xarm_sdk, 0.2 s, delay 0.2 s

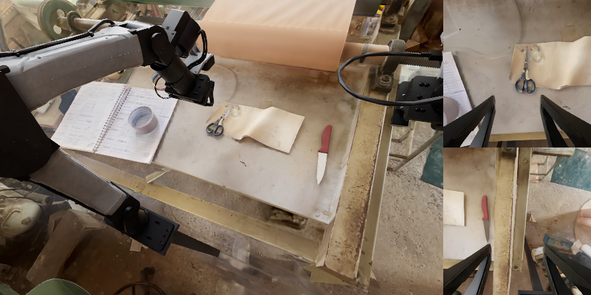R 347 -191 207, 30 2 -96, 7 -100 0, 71. L 353 275 126, 29 -1 -96, -3 -100 0, 64. Camera 30 -38 571, 38 36 -85, 41 -89 -20
right.set_servo_cartesian([346.6, -190.8, 206.9, -180.0, -17.2, 4.2])
right.set_gripper_position(612)
left.set_servo_cartesian([353.3, 274.6, 126.3, -179.9, -17.0, -1.8])
left.set_gripper_position(551)

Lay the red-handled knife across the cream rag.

right.set_servo_cartesian([368.4, -146.4, 184.8, -180.3, -15.1, 3.4])
right.set_gripper_position(552)
left.set_servo_cartesian([374.1, 257.1, 75.7, -179.7, -15.2, -0.5])
left.set_gripper_position(477)
